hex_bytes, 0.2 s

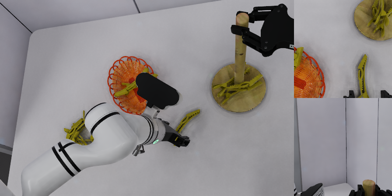R 42 541 322, -91 9 42, 42 0 91, 22. L -120 827 206, 19 96 20, 77 -2 -64, 57. Camera 863, -21 92 34, 97 22 0

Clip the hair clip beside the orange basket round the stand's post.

800800800800800800FFF7507DF7367A59478F314A
